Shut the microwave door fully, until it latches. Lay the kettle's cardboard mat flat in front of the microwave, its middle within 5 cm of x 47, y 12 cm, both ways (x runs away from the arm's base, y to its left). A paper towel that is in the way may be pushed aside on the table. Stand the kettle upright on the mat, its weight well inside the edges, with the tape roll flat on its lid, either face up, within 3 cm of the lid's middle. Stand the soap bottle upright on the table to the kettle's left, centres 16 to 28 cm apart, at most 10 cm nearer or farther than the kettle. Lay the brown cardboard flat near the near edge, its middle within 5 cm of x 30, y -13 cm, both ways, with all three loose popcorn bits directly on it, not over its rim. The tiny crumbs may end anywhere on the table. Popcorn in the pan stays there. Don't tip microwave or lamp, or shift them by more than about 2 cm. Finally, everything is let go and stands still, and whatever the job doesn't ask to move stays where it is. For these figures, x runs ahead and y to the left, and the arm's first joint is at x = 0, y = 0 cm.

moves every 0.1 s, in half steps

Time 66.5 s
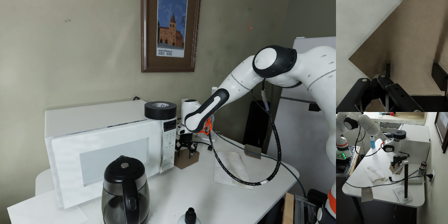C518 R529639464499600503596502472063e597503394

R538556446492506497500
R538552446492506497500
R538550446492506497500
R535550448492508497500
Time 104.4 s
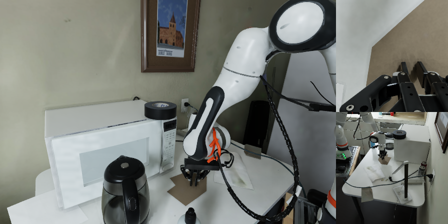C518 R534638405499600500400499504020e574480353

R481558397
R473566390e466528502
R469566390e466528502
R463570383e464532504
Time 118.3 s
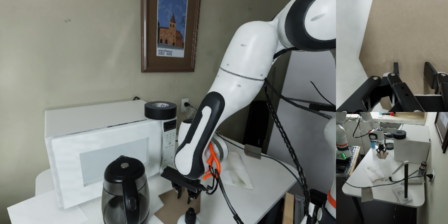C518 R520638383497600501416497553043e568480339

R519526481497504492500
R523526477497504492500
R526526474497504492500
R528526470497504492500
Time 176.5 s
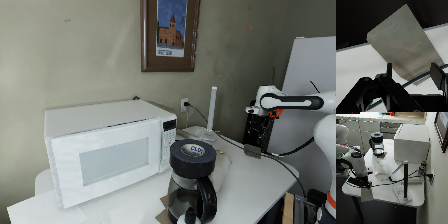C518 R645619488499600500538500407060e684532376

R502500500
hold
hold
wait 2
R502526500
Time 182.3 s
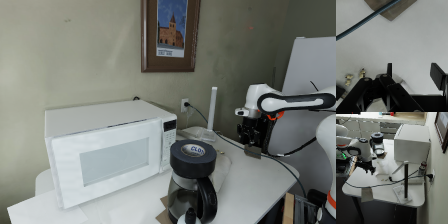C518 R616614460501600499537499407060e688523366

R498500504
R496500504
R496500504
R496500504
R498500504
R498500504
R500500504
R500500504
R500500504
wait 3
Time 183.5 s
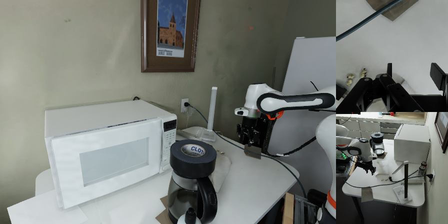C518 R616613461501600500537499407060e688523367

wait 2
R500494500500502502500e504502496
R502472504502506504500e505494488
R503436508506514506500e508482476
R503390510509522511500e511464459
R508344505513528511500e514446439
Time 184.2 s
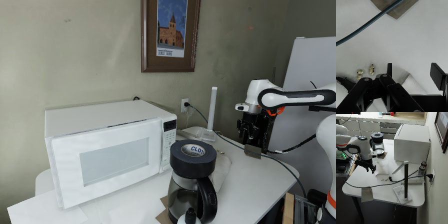C518 R615605463496600502531504405060e688522365

R514310493517532511500e513426421
R518286475517536509500e508406404
R513276453518538505500e499390392
R503274428516540503500e488378381
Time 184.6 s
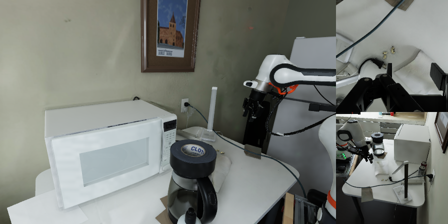C518 R615571464486598514512516402060e690513354

R486282407514540499500e474370374
R469300386510540497500e458366369
R454326371508540493500e442366366
R439358360505540488500e428370365
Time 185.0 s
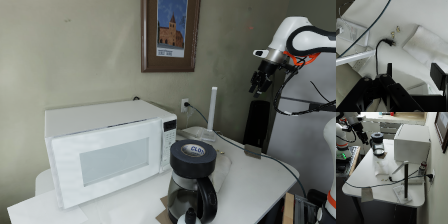C518 R608536451482595525491524403060e687498337

R425394353501538484500e412376370
R415434352495538482500e400384377
R409472356491536479500e391394387
R407506362489536477500e384404396
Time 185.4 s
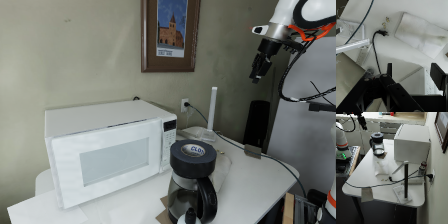C518 R592519429488595528476525406060e676484321

R410536372485536477500e382416408
R419560383483534477500e383428420
R431576393483534477500e386438435
R444584408483532477500e395450445
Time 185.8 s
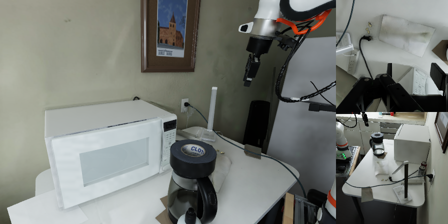C518 R576522410499597524464522409060e662475310

R455586421483528479500e407460458
R468582434483524481500e420468467
R483574449485520483500e435476476
R498560466489516487500e453484483
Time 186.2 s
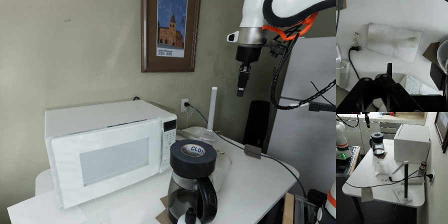C518 R568529401506598518457519412060e653470306

R509544481491512489500e469490488
R515534489493510492500
R519530491494508494500
R518528493494506494500
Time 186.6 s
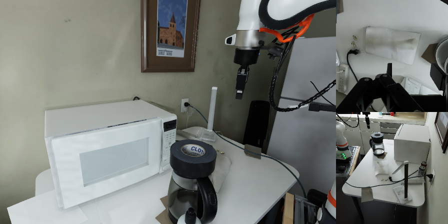C518 R568531400508598517455518412060e650469305

R517528491494506494500
R517528491494506494500
R514524493496504494500
R510518495498502494500
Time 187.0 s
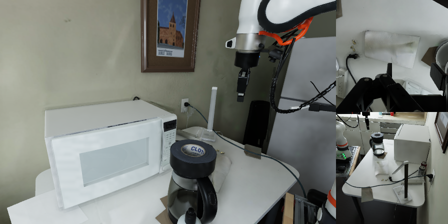C518 R570534399510598515454518413060e650469304

R504508498
hold
hold
hold
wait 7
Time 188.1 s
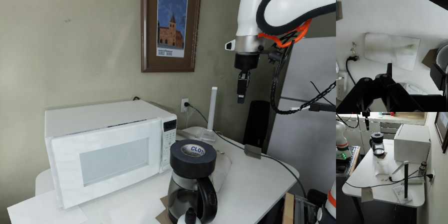C518 R570535399511598515454518413060e649469304

hold
hold
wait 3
R509524517498496500500
R518546533498490500500
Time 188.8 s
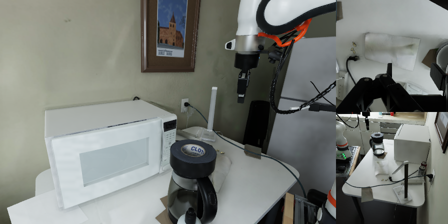C518 R570535399511598514454518413060e649469304

R520548535498490502500
R523564548498486502500
R525574554498482502500
R526582562500480502500
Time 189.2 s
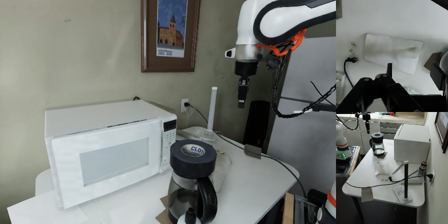C518 R574542405511599512458516411060e648468307

R528590564500480502500
R530590564500478502500
R530590564498478502500
R530590564498478504500
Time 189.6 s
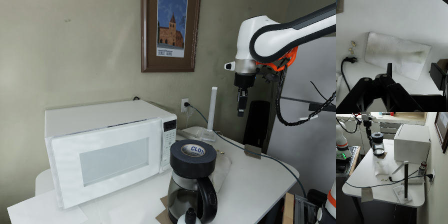C518 R578553414509599511465514407060e645466312

R530588564500478504500
R530588564500478502500
R521566545500484502500
R521566545500484502500
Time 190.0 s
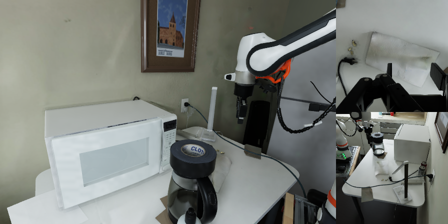C518 R582564421508599510472512405060e641464318

R521568549502482502500
R526578558502480502500
R532584560500480502500
R534588562500480502500
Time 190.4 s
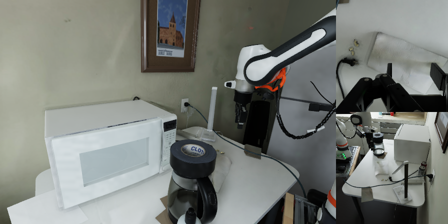C518 R586573429507599509479511403060e636462325

R534588562500480502500
R532584564500480502500
R530580564498482504500
R530576568498482504500
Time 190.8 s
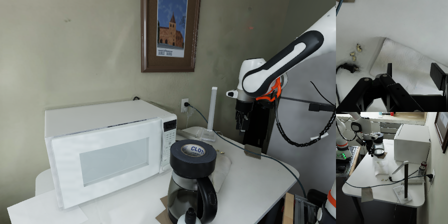C518 R593585436505600508486509401060e629462335

R531574572498480502500
R535572574500480502500
R537572575500480500500
R543570575500478500500
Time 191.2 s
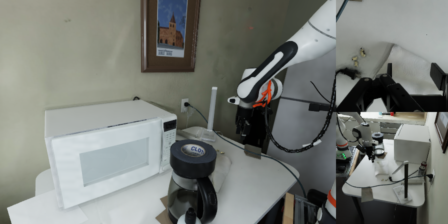C518 R599595445503600506494506400060e619463345

R549568577500478500500
R555566578500478498500
R565562578500478498500
R571558579500476498500
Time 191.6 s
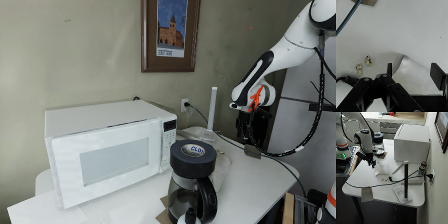C518 R606603453502600504504504400060e609467357

R573556577500476498500
R573552575500478500500
R573548573500480500500
R574546569500480500500
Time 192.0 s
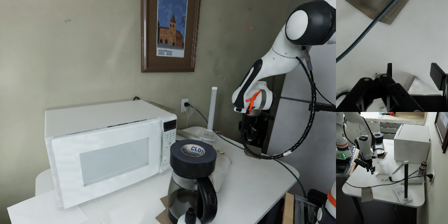C518 R617610463502600504514503401060e605473367

R551534551498486502500
R551532549498486502500
R551532553498484504500
R560536560498482504500
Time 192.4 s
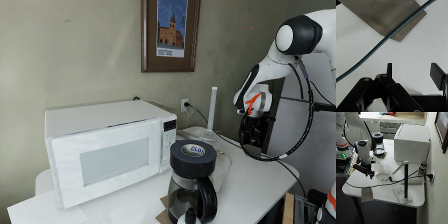C518 R625615470502600502521502402060e606479376

R570538565498482504500
R576540569498482502500
R570540569498484502500
R551532555498486504500
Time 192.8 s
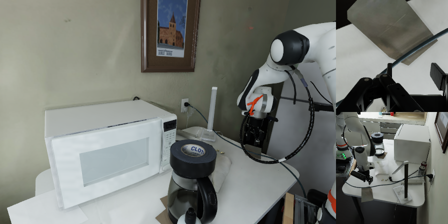C518 R636619478502600501528500404060e609485384

R541528549498488504500
R533522544500490504500
R531518540500490504500
R528514536502492504500
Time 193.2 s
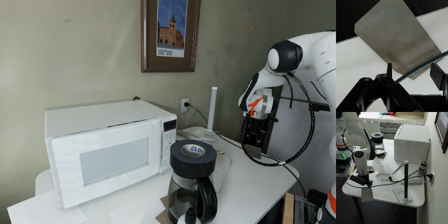C518 R641622483502600499532499405060e611491389

R524512532502492504500
R520512525502494504500
R517510523500494504500
R517510521500494504500
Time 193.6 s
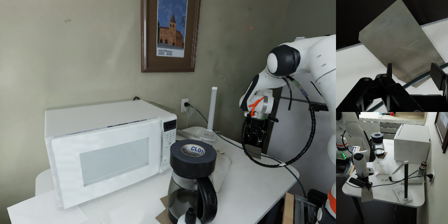C518 R644624486501600499535498406060e613494391

R517508521502494504500
R517508519502494504500
R513508515
R507506510
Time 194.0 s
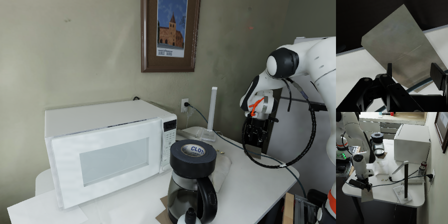C518 R646625488501600499536498407060e614495393

R503504508
R502502506
R502500506
R504500504
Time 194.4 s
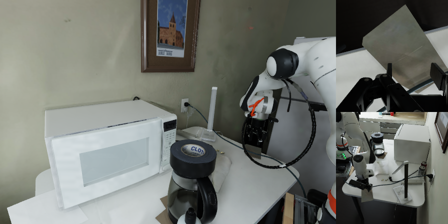C518 R646625488501600499537499407060e614496393

R504500504
R504502502
hold
hold
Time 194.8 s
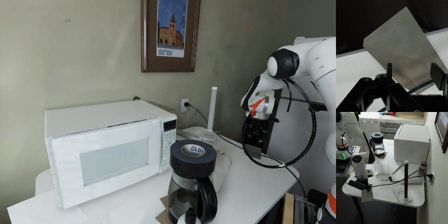C518 R646625488499600499537500407060e615496393

hold
hold
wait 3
R500524500
R502552500
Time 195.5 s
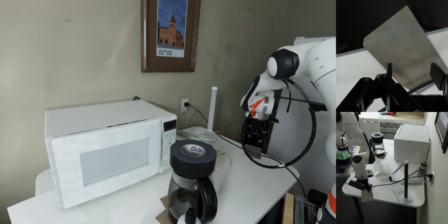C518 R646626488499600499537499407060e615497394

R502570502
R506580506
R507566510
R507550512
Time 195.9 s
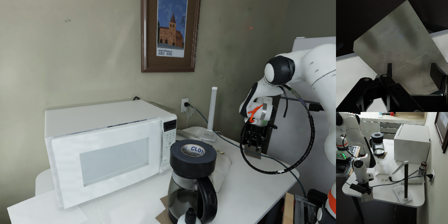C518 R646636487499600497537498407060e615502397

R505534514
R505526514
R505522512
R503528510
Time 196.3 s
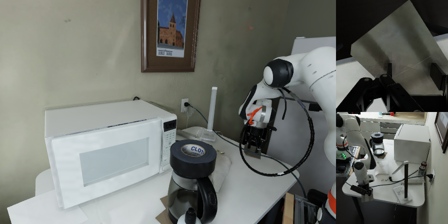C518 R646639488499600498537498407060e616504398

R503534508
R504538506
R504544506
R504548504
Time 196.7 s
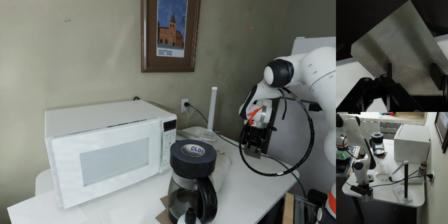C518 R646639488498600498537499407060e616504398

R504552504
R504558504
R504562504
R504566502
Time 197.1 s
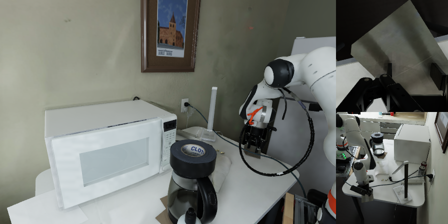C518 R646639489498600498537499407060e616504398

R504570502
R504572500
R504574498
R502574494
R501572490500498494500
R497568484500496494500
R495566480500496494500
R494564474500494494500
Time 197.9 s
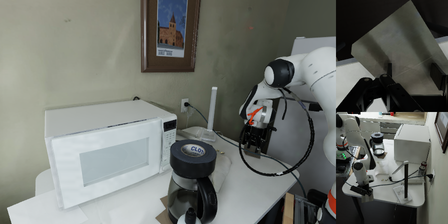C518 R646639489497600499538500408060e617504398

R490562469500494494500
R488558463500494494500
R485554457500494496500
R483552453498492496500
